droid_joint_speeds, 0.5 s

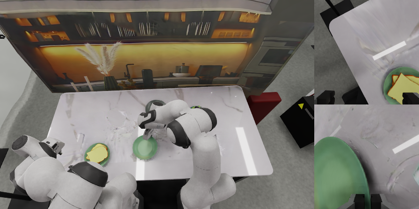R joints 13 31 14 -126 25 138 -9, 410 49 35, -40 24 -88, 76 -45 -47, 7. L joints 35 -17 26 -150 10 134 38, 206 582 244, 0 0 -100, 87 -50 0, 78. Camera -94 -4 1219, 55 -1 -84, -5 -100 -2

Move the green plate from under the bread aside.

[-0.01, 0.00, 0.01, 0.00, 0.00, 0.00, 0.00, 0.99, 0.00, 0.00, 0.00, 0.00, 0.00, 0.00, 0.00, 0.00]
